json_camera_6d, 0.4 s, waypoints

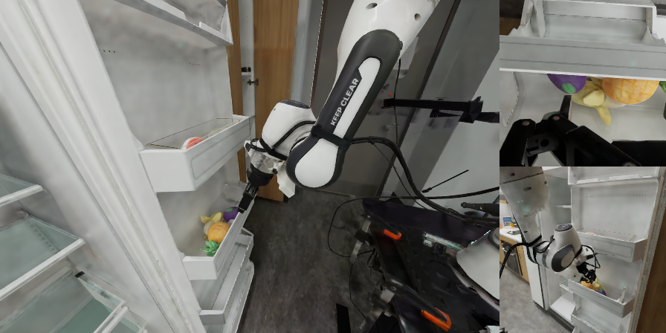R -17 123 539, -34 76 54, -28 47 -84, 88. Camera 521, -3 -89 -45
{"arm": {"position": [-0.017, 0.123, 0.539], "rotation": [0.896, 0.442, -0.054, -0.282, 0.469, -0.837], "gripper": 0.088}}

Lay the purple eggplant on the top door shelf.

{"arm": {"position": [-0.084, 0.172, 0.666], "rotation": [0.848, 0.529, -0.034, -0.252, 0.348, -0.903], "gripper": 0.088}}
